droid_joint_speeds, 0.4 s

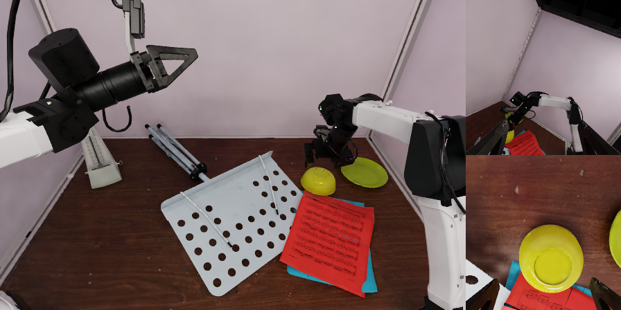R joints 14 127 110 -58 -2 11, 478 -281 93, 24 9 -97, 6 -100 -7, 94. L joints -34 83 79 19 33 -34, 321 80 490, 37 -90 22, -87 -25 42, 75. Camera -163 0 661, 77 0 -63, 0 -100 0

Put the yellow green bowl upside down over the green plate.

[0.00, 0.00, -0.06, 0.08, -0.01, 0.01, 0.00, 0.00, 0.00, 0.00, 0.00, 0.00, 0.00, 0.20]
